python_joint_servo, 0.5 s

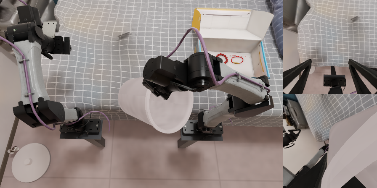R joints 86 82 110 -86 18 111, 72 -18 895, 34 50 -80, -38 -70 -60, 10. L joints 14 74 91 -80 6 11, 270 357 827, 46 1 -89, 2 -100 0, 90. Camera -212 -4 1470, 39 1 -92, 1 -100 0
right.servo_j([1.505, 1.425, 1.922, -1.492, 0.311, 1.930])
right.gripper.move(0.010)
left.servo_j([0.241, 1.289, 1.583, -1.397, 0.102, 0.195])
left.gripper.move(0.090)

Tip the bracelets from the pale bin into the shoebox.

right.servo_j([1.598, 1.524, 1.833, -1.485, 0.120, 1.988])
right.gripper.move(0.000)
